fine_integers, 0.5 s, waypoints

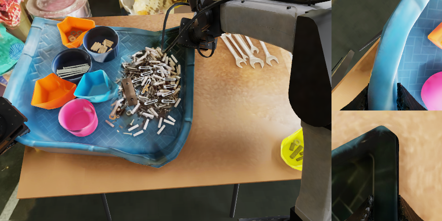R 517 -125 21, 48 6 -87, -15 -98 -15, 25. L 238 282 74, 24 -2 -97, 68 -71 19, 25. Camera 52 3 553, 42 -6 -91, -7 -100 4
51662,-12501,2113,-29264,2798,-7413,2459,23846,28152,7364,27861,11381,3303,2530

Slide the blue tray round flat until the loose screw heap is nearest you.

46993,-13661,2182,-29335,5441,-6810,0,25585,30681,7367,28637,9601,3240,0
